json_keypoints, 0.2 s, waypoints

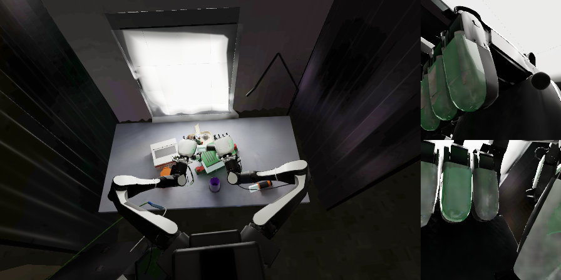R 457 -59 213, 39 69 -62, -82 -5 -57, 48, tips 47 108 71, 48 35 75, 23 73 8, 36 71 -7, 49 71 -22. L 472 42 181, 32 -77 -55, 85 -2 53, 33, tips 27 -102 76, 27 -41 79, 18 -73 13, 35 -70 1, 50 -70 -13. Camera -133 8 1280, 51 -2 -86, -9 -100 -2
{"right": {"points": [410.4, -141.5, 286.7, 484.8, -57.6, 232.0, 428.7, -60.8, 193.2], "thumb": [46.8, 108.0, 71.4], "index": [48.0, 35.2, 74.9], "middle": [23.2, 72.7, 8.4], "ring": [36.4, 71.4, -7.2], "little": [49.1, 71.2, -21.6]}, "left": {"points": [433.9, 135.0, 246.9, 494.7, 41.5, 195.4, 449.7, 42.7, 167.4], "thumb": [27.2, -102.3, 76.2], "index": [27.4, -41.4, 79.3], "middle": [17.7, -73.1, 12.6], "ring": [34.7, -70.1, 1.3], "little": [50.5, -70.4, -13.2]}}

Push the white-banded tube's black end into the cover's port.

{"right": {"points": [398.5, -167.4, 294.3, 476.7, -83.7, 241.5, 412.8, -87.7, 197.6], "thumb": [46.7, 109.0, 71.5], "index": [48.0, 34.2, 75.1], "little": [49.0, 71.2, -21.7]}, "left": {"points": [433.1, 135.4, 249.3, 481.5, 42.5, 189.8, 464.6, 42.8, 179.0], "thumb": [27.2, -102.4, 76.3], "middle": [17.7, -73.1, 12.5]}}
